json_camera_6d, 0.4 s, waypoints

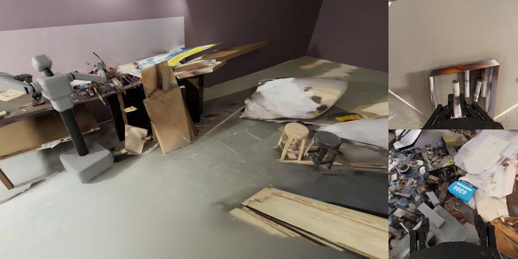R -1462 -742 2726, -82 40 41, 14 -56 82, 72. L -1828 -340 2328, -1 82 57, -84 30 -45, 10. Camera 1097, 0 -82 -57
{"right": {"position": [-1.462, -0.742, 2.726], "rotation": [-0.559, -0.726, -0.401, 0.135, -0.557, 0.820], "gripper": 0.072}, "left": {"position": [-1.828, -0.340, 2.328], "rotation": [0.539, 0.480, -0.692, -0.842, 0.299, -0.449], "gripper": 0.010}}

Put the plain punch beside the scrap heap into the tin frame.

{"right": {"position": [-1.462, -0.742, 2.726], "rotation": [-0.559, -0.726, -0.401, 0.135, -0.557, 0.820], "gripper": 0.072}, "left": {"position": [-1.829, -0.323, 2.339], "rotation": [0.538, 0.481, -0.692, -0.843, 0.298, -0.449], "gripper": 0.000}}
